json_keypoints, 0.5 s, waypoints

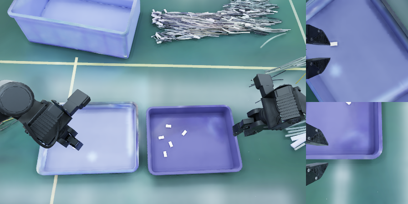R 394 -364 99, 0 13 -99, 1 -99 -13, 36. L 371 222 80, 1 -4 -100, -57 -82 3, 28. Camera 160 -8 872, 42 -5 -91, -3 -100 4
{"right": {"points": [394.0, -379.4, 218.4, 394.1, -336.0, 103.0, 394.7, -391.8, 95.7]}, "left": {"points": [369.6, 226.7, 200.0, 357.4, 202.0, 80.8, 384.5, 241.2, 79.4]}}

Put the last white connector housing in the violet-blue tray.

{"right": {"points": [393.8, -379.6, 218.3, 394.0, -336.3, 102.9, 394.6, -391.7, 95.7]}, "left": {"points": [368.7, 243.2, 187.8, 356.9, 221.2, 68.0, 381.8, 261.2, 67.5]}}
